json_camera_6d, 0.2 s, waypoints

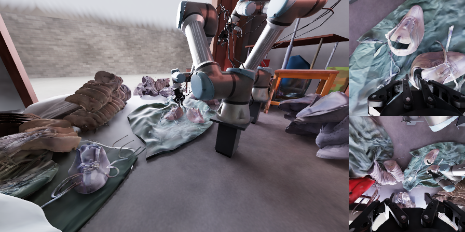R 406 -632 1100, -36 71 60, -67 25 -70, 87. L 58 -107 1173, 17 88 44, -80 38 -46, 27. Camera 449, -1 -93 -38
{"right": {"position": [0.406, -0.632, 1.100], "rotation": [0.649, 0.657, -0.384, -0.670, 0.253, -0.698], "gripper": 0.087}, "left": {"position": [0.058, -0.107, 1.173], "rotation": [0.571, 0.277, -0.773, -0.804, 0.379, -0.458], "gripper": 0.027}}

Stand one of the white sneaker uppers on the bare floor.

{"right": {"position": [0.406, -0.632, 1.100], "rotation": [0.649, 0.657, -0.384, -0.670, 0.253, -0.698], "gripper": 0.087}, "left": {"position": [0.060, -0.099, 1.178], "rotation": [0.574, 0.271, -0.773, -0.802, 0.378, -0.463], "gripper": 0.027}}
